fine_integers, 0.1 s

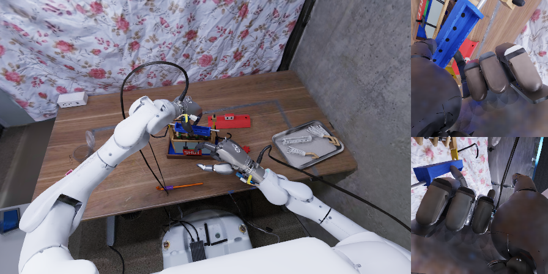R 377 -1 259, 27 88 -38, -82 0 -58, 36, tips -47 -133 237, -47 -181 242, -20 -140 138, -1 -141 133, 16 -150 128. L 521 0 237, 7 19 -98, 92 -38 -1, 27, tips -85 143 213, -84 185 218, -43 153 124, -25 150 119, -9 162 112. Camera 41 38 878, 56 -10 -83, -18 -98 0
37680,-116,25897,-16421,11135,3899,3586,-4731,-13274,23729,-4745,-18075,24186,-1957,-13978,13812,-90,-14149,13261,1591,-14956,12829,52068,-8,23743,-25035,-16763,-2528,2731,-8450,14308,21253,-8429,18473,21761,-4298,15281,12449,-2510,15021,11870,-868,16192,11157

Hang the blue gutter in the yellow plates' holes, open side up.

37678,-90,25915,-16412,11145,3900,3510,-4731,-13274,23730,-4747,-18079,24187,-1963,-13990,13799,-83,-14136,13275,1591,-14956,12829,52278,-621,23193,-24938,-16698,-2749,0,-8447,14306,21253,-8425,18468,21760,-4298,15281,12449,-2510,15021,11870,-868,16192,11157
